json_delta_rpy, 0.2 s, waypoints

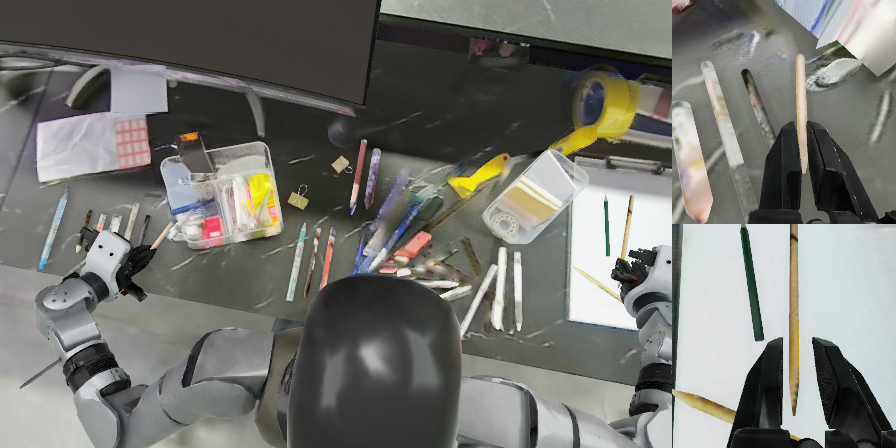R 249 -431 21, 69 -11 -71, -10 -99 6, 19. L 125 375 11, 66 -27 -70, -38 -92 -1, 6. Camera 64 39 748, 22 4 -98, 18 -98 0

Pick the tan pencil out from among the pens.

{"right": {"position": {"x": 0.2, "y": 0.0, "z": 0.2}, "grip": 0.24}, "left": {"position": {"x": -2.2, "y": -1.4, "z": -0.2}, "rotation": {"roll": -0.5, "pitch": 0.7, "yaw": -0.1}, "grip": 0.00}}
